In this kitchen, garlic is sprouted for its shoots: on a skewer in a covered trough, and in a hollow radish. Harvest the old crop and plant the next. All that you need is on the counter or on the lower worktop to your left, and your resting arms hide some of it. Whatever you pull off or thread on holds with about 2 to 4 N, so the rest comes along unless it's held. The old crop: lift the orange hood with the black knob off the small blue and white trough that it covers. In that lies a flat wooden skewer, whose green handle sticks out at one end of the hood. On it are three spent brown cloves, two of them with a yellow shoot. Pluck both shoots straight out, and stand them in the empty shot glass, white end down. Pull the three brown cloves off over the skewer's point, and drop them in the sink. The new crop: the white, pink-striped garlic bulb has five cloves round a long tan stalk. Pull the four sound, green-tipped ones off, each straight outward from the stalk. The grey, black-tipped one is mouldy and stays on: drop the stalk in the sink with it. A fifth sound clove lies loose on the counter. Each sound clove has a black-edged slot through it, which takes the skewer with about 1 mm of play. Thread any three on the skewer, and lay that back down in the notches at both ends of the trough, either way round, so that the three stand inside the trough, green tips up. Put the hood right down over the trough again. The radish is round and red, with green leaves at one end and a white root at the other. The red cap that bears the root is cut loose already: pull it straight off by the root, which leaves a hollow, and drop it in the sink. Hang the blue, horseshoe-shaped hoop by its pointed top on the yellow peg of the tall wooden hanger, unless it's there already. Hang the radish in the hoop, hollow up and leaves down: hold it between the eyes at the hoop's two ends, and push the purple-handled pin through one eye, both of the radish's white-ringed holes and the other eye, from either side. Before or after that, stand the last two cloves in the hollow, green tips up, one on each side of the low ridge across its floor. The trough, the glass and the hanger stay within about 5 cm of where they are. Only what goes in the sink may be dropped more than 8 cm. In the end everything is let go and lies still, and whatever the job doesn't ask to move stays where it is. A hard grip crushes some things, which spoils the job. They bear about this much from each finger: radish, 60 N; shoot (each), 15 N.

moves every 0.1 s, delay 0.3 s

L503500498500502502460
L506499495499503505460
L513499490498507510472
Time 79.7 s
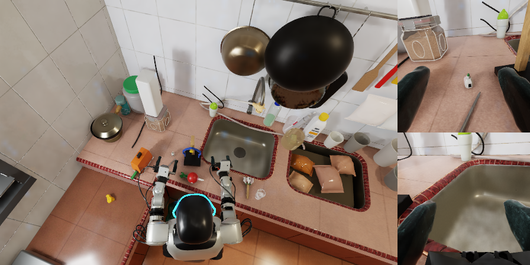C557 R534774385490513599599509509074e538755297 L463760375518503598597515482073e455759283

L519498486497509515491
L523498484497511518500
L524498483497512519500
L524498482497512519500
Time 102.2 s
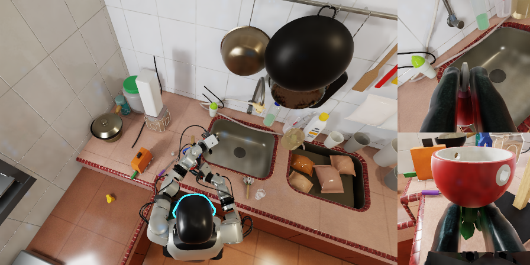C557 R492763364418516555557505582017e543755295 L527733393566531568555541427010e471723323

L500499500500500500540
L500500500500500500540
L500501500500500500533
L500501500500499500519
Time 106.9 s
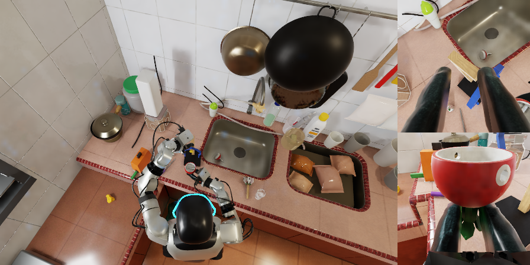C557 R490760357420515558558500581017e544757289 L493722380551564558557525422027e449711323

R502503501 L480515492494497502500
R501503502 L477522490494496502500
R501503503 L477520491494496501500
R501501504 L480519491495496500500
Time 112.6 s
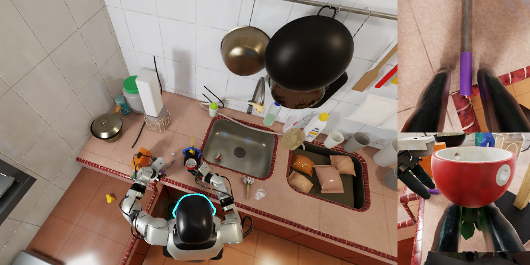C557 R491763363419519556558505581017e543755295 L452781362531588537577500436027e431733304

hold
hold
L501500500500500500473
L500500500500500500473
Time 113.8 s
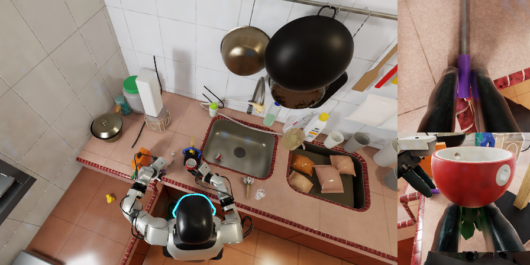C557 R491763363419519556558505581017e543755295 L453781362530588536577500436012e431733304

L501476506507508501490
L502478508510512502490
L501481511513515504490
L501483511514517506490
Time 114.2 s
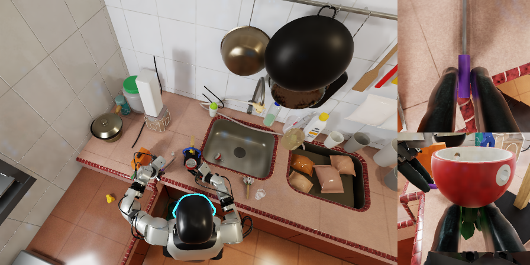C557 R491763363419519556558505581017e543755295 L452776362530588537575503434012e430731304

L501484512514518506490
L501483512514518506490
L500484512514517506490
L498484512515517506490
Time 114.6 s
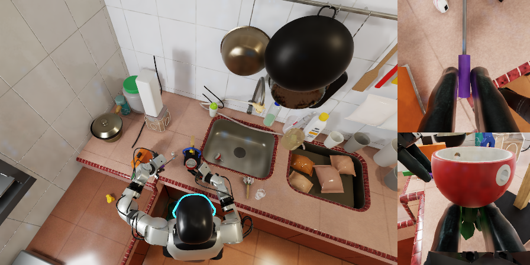C557 R491763363419519556558505581017e543755295 L453770366534583544562516423012e428728303

L498483512515517506490
L499482512515517505490
L499483512514517505490
L498483512514517506490
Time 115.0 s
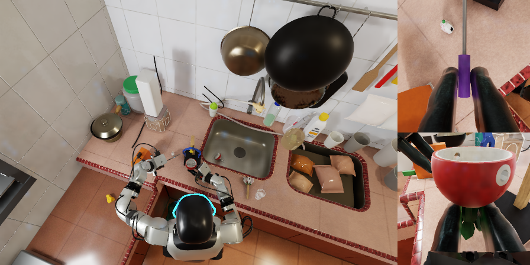C557 R491763363419519556558505581017e543755295 L453764370538578550542533416012e427726303

L498483512514517506490
L500484511514518506490
L500485510514517505490
R500500501 L499485509513516505490
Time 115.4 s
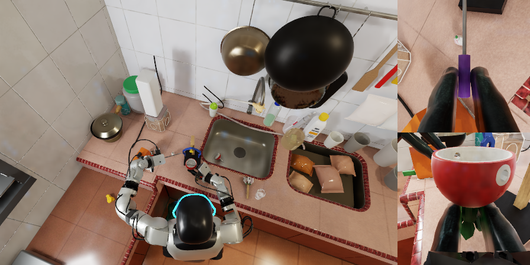C557 R491763363419519556558505581017e543755295 L453758374544572554522550416012e427725304

R500500506 L499488507510513504490
R501500510 L499491505508510503490
R502500515 L498496502504506502490
R502501517 L499498501502503501490
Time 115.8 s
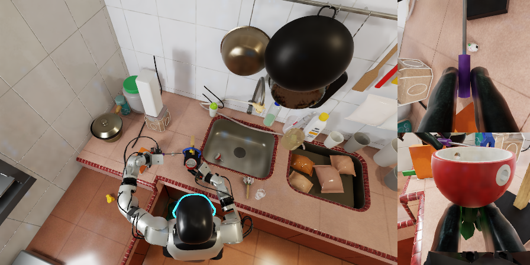C557 R491763363419519556558505581017e543755295 L453754378549567556503563422012e429724307

R502502514
R502502511499500501490
R502501510
R502500510
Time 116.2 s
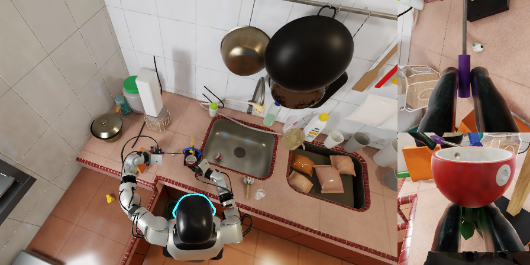C557 R491763369419518556558504582017e541753300 L453752379552565555494568427012e431723309

R502501508
R501501507
R501500507
R501499508
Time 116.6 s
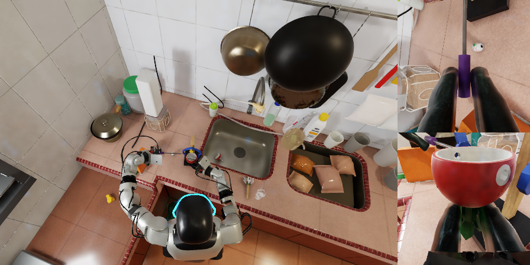C557 R491763373419518556557505582017e540751303 L453752379552565555494568427012e431723309

R500499505
R500500503
hold
hold
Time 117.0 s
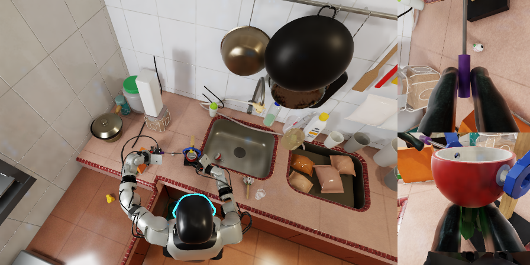C557 R492763375419518556558505582017e539750306 L453752379552565555494568427012e431723309

R500498500
R500498500
R500498500
hold
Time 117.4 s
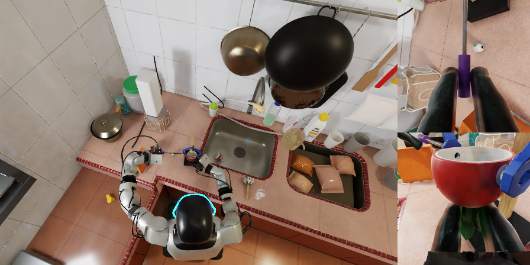C557 R492764375419518556558506582017e539750306 L453751379553564556494568427012e431723309

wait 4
L502501499
L504501499500501499490
L505501498500502498490
L504503498499502498490
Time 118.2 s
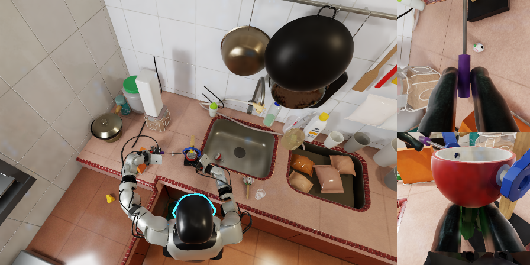C557 R492763375419518556557505582017e539749306 L453751379553564555494568427012e431723309

L503502498
L501502499
hold
hold
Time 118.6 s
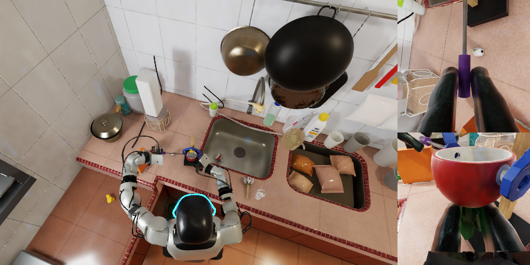C557 R492763375419518556557505582017e539749306 L455752379555563554494568427012e431723310

L501501500
L503501499
L505501499
L505501499
L503501499
L502502499
